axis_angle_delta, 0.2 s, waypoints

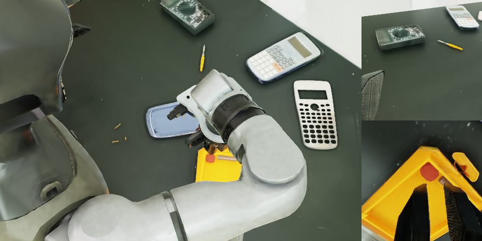R 255 -66 47, -1 6 -100, 100 -8 -1, 12. L 231 274 151, 88 -39 -28, -38 -92 8, 82. Camera 9 -247 695, 33 35 -88, 73 -68 0

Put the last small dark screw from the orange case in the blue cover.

right position: -1.2 -1.9 -0.3; rotation: -0.17 0.04 0.98 7.8; gripper: 1.2
left rotation: -0.26 -0.51 -0.82 0.1
